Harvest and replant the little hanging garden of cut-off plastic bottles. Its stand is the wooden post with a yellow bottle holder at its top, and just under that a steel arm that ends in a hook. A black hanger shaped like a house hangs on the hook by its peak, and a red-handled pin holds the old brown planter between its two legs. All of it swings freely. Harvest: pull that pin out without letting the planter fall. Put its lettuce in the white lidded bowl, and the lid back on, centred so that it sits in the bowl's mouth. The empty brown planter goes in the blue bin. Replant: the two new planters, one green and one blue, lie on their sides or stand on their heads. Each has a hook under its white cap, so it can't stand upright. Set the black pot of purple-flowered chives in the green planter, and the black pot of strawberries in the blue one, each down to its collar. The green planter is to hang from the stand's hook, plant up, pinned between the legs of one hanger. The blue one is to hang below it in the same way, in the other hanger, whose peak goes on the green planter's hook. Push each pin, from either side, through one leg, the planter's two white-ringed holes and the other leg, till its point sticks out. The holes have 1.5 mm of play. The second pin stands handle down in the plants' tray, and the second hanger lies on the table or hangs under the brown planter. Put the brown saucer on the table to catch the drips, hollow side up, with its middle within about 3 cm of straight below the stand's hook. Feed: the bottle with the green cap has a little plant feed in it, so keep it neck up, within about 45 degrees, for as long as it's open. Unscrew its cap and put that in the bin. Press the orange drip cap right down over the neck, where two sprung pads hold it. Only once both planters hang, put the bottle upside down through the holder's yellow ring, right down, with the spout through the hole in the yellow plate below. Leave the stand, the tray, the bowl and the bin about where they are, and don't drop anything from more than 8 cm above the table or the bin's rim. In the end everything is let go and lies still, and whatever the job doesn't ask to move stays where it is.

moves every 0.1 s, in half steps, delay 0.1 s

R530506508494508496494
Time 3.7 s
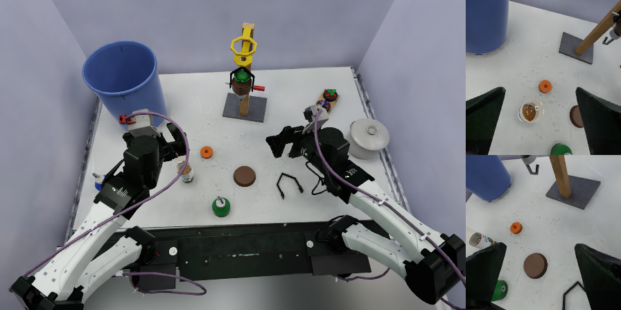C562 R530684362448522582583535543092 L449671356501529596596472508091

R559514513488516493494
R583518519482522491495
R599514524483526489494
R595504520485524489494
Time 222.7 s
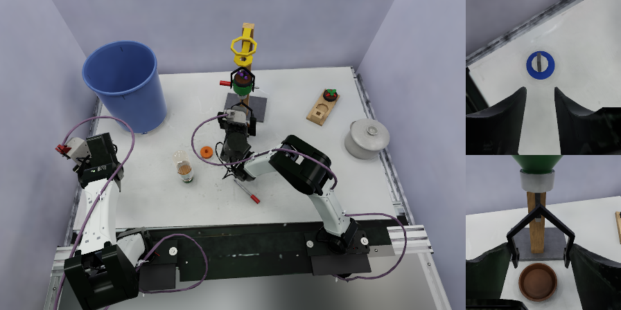C562 R504703402519486597598498481075 L389705339432565533544500590035

R497492524504490504490
R497492520504492506490
R499492516504494506490
R501496514502496508490
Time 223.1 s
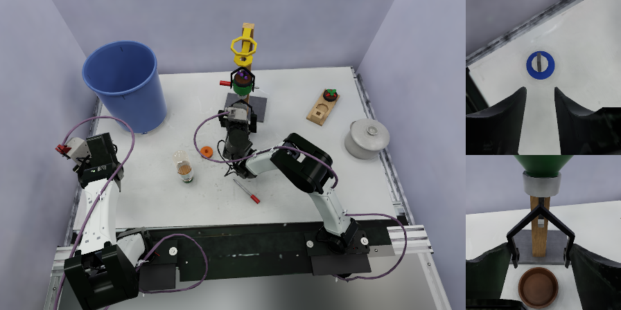C562 R504704404515486598599497484075 L389705339432565533544500590035

R501500510500498508490
R502506508498500508490
R502508506497500510490
R502508506497500510490
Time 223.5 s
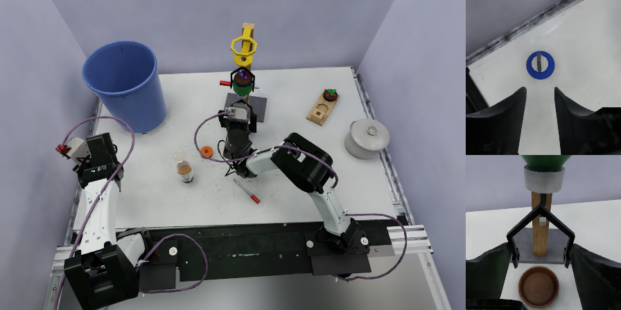C562 R504705404514488598599496485075 L389705339432565533544500590035

R504504506499502510490
R504500506500502508490
R506496506502502508490
R506496506502502506490
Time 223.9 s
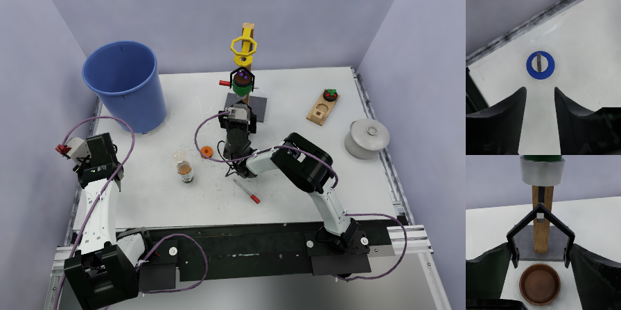C562 R503706404514490598599497485075 L389705339432565533544500590035

R506496506502502506490
R506496506502502506490
R506496506502502506490
R506496504
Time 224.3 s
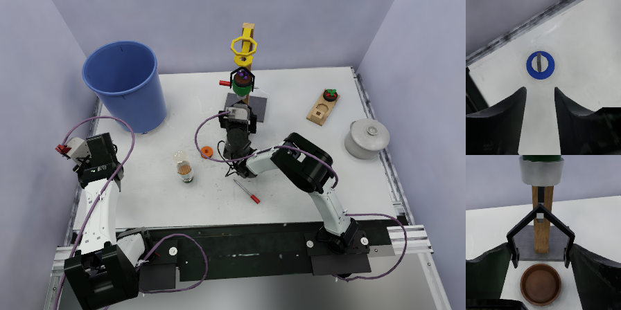C562 R503706405514490598599499485075 L389705339432565533544500590035

R504496504
R502496502
R500496500
R498496500
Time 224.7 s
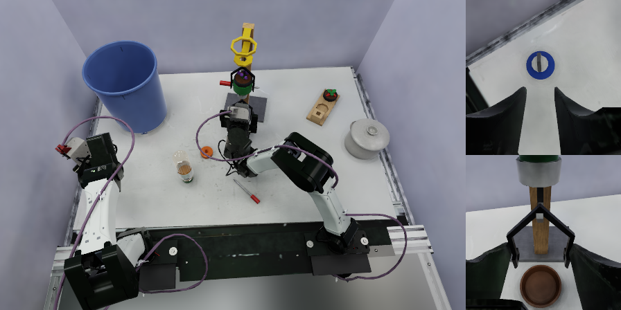C562 R504706405515490598599500485075 L389705339432565533544500590035

R498496500
R498496500
R498496500
R498496500
R498496500
R498496500
R498496500
R498496500500500500516 L479518513500496500500
R498496500500500500516 L459534524500492500500
R498496500500500500516 L444548531502492502500
R498496500 L442554535
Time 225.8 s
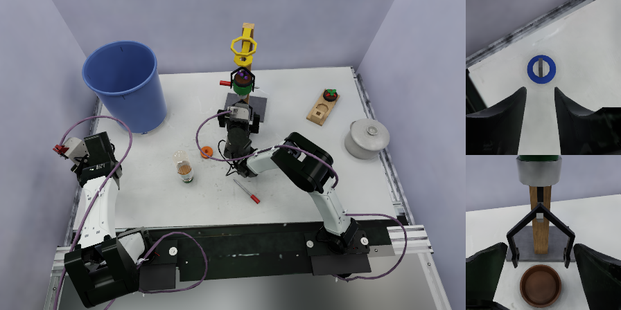C562 R504706405515490598599500485090 L385707340431565530540501591035

R498496500 L464538528504504502500
R498494500 L481518521506506502500
R495490478502506500500 L497506514506508502500
R493484455502510500500 L502508506502506502500
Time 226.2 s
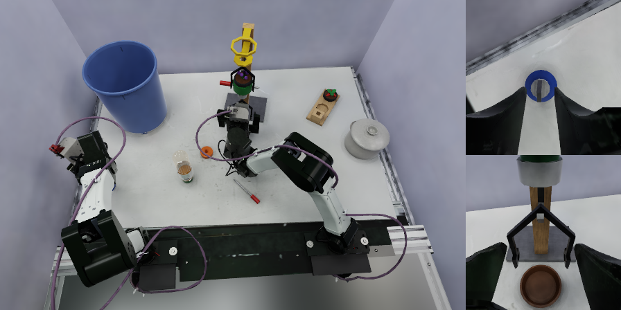C562 R504706405515490598599500485091 L379712344430565529538500592035

R490480437502516498500 L502512498
R486476427502516498500 L504514496
R493478442502514500500 L504514494
R506480460502512500500 L504508496
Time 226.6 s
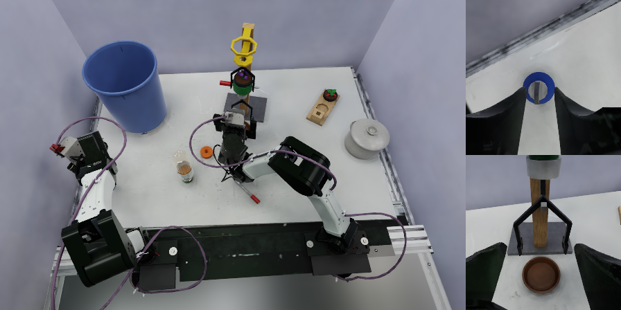C562 R501705398520489597598499480091 L379713345430564530540500592035

R536490466498508502500
R558498461492506502500
R579504452488500503500
R585506453484498505500
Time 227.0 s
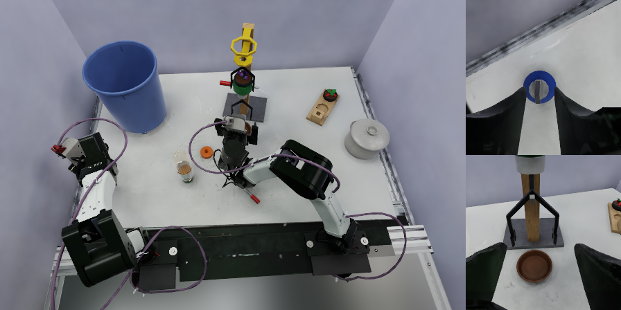C562 R506704392524491597597497476091 L379714344430565531540501591035

R589516457482496507500
R594530471480496505500
R597546482476494503500
R595552487474494500500
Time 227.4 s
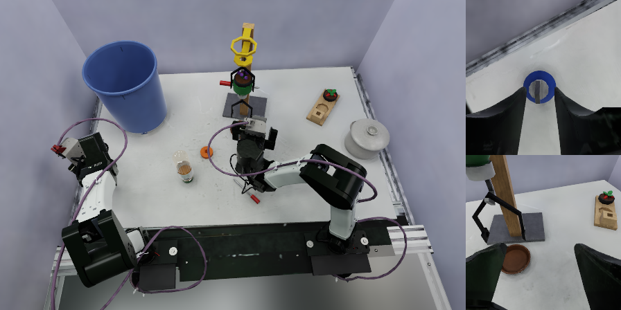C562 R519702386524498597597501476091 L379713344430564531540500591035

R592554497472492500494
R590552505470490500494
R590552511470488500495
R585554519468488500500
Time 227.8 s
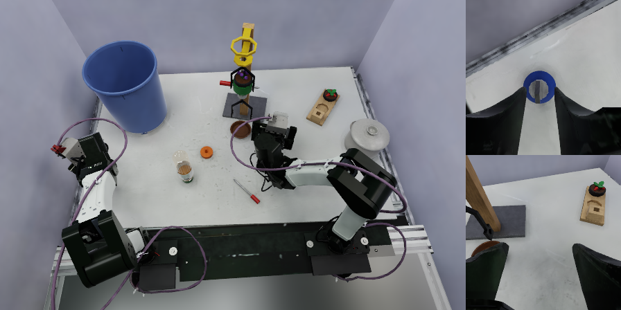C562 R534705387522509597597500478085 L379713344430564531540500591035

R579554525468486502500
R572554530468486502500
R545548517476486501500
R539544520478486503500
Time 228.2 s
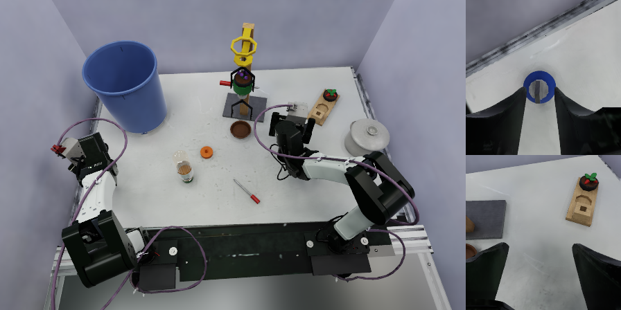C562 R550710393521523595598498479085 L379713344430564531540500591035

R536536528478484503500
R558532543476488503500
R544522537482490501500
R534522542484488501494
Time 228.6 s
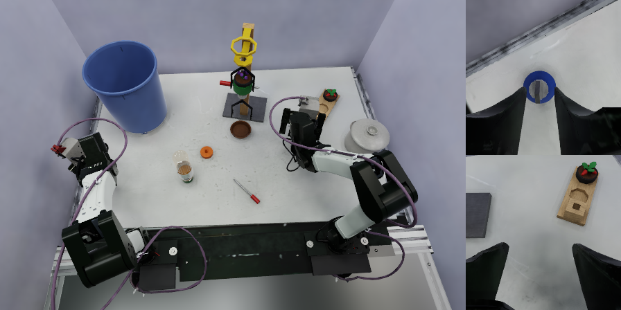C562 R559712399519531593598500480085 L379713344430564531540500591035

R529534546480484499494
R547542557476486499500
R540534544480490499500
R534532544480488499500
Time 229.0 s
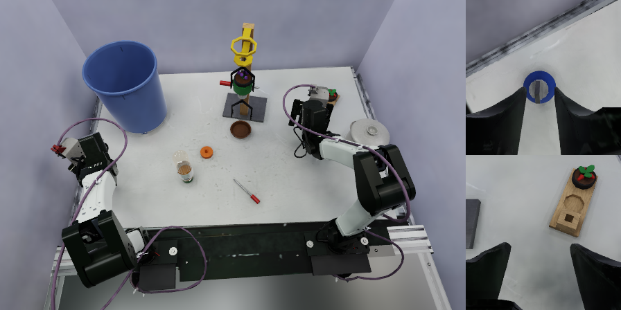C562 R565714405516538591598501483080 L379713344430564531540500591035

R531534546478484499500
R547536561476486499500
R540536544480490499500
R538540540480488499500
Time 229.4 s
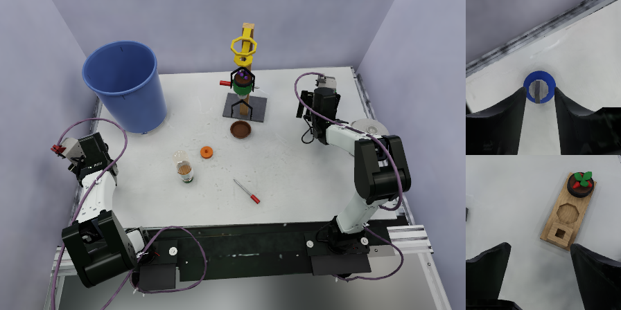C562 R572715413513545589599501485080 L379713344430564531540500591035

R534540540478486501500
R547540557476486501500
R542534542482490499500
R542538538480490499500
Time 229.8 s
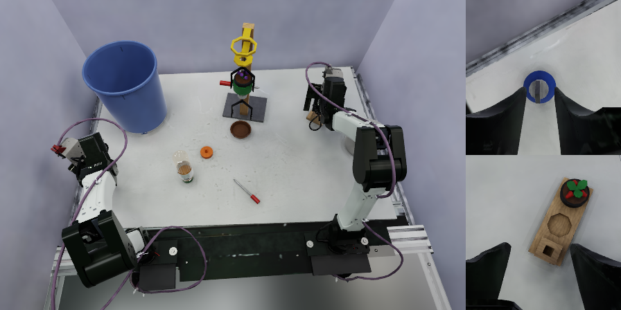C562 R579717421510551585599501488080 L379713344430564531540500591035

R540542536476488501500
R547540549476488501500
R546538537480490501500
R539544520480490501500
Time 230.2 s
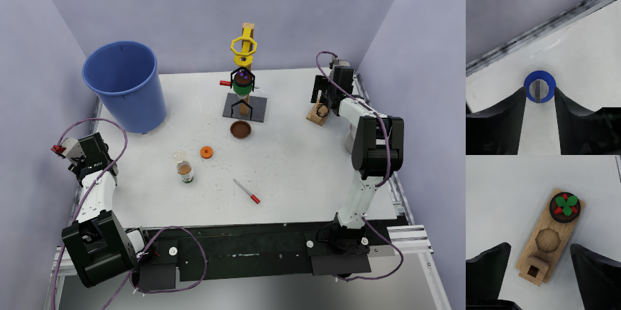C562 R588719430508558581599502489080 L379713344430564531540500591035

R527544514480490501500
R525538519482490501500
R525536517484492499500
R525534511486492499500
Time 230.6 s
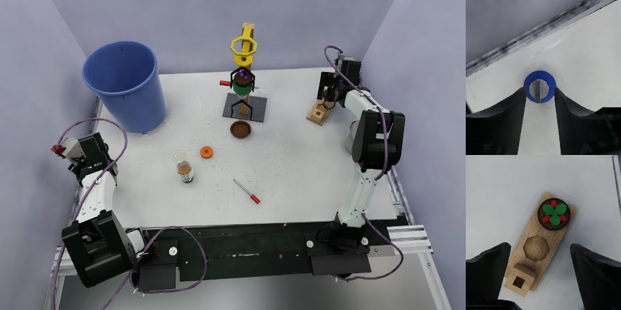C562 R592721433506563578600502491080 L379713344430564531540500591035

R520534507488492499500
R518534507490492499500
R516532509490494499500
R518532509490494499500
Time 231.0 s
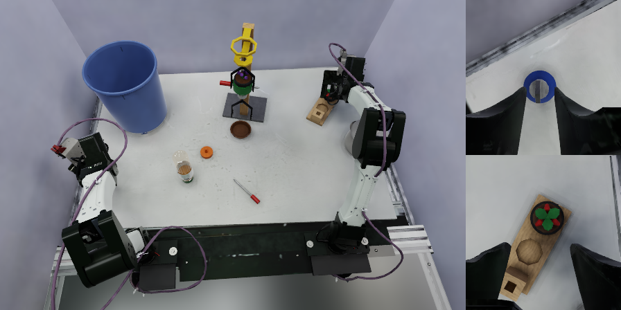C562 R595722435504566575600502493080 L379713344430564531540500591035

R517530511490494499500
R514530505492496500500
R508530500494496500500
R504528498494496500500
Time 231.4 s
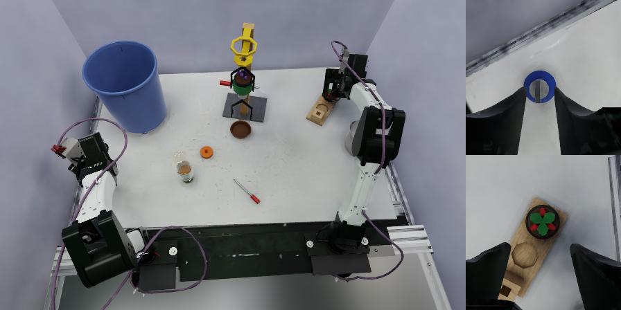C562 R597722436504567574600502493080 L379713344430564531540500591035

R502528500496496500500
R504526500
R504526502
R504522502
